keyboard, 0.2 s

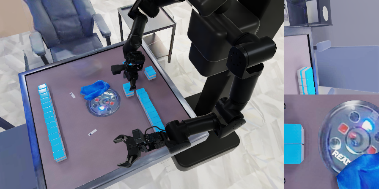R -88 1035 794, -24 97 -10, -37 0 93, 99. L -132 935 322, -94 23 -23, -23 2 97, 107. Camera 1116, 0 82 57, 100 0 0

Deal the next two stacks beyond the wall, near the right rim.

R> x1
